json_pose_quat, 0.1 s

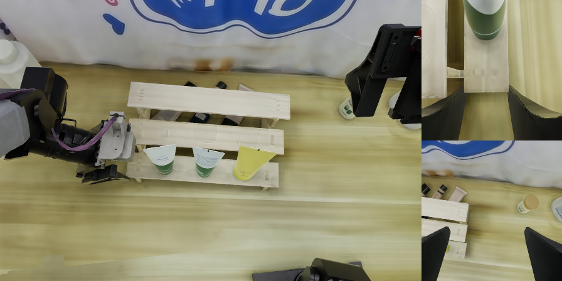R 272 -275 309, 83 -2 -55, -2 -100 0, 87. L 257 92 42, -14 -78 -61, -99 17 2, 48. Camera 89 -10 658, 31 -10 -95, -10 -99 7
{"right": {"position": [0.272, -0.275, 0.309], "rotation": [0.005, 0.881, -0.009, 0.473], "gripper": 0.087}, "left": {"position": [0.257, 0.092, 0.042], "rotation": [0.343, 0.582, -0.682, 0.280], "gripper": 0.048}}

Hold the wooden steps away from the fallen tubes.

{"left": {"position": [0.241, 0.097, 0.041], "rotation": [0.344, 0.588, -0.676, 0.280], "gripper": 0.036}}
